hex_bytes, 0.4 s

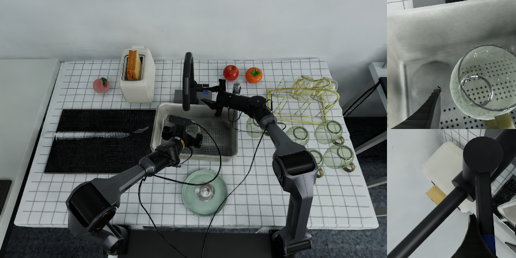R 28 764 511, -80 36 49, -10 72 -69, 39. L -51 820 370, 18 74 65, 96 0 -26, 99. Camera 937, -2 91 42, 100 2 0

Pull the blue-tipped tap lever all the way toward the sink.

8118778067D78176E29D38038068007F9803800000
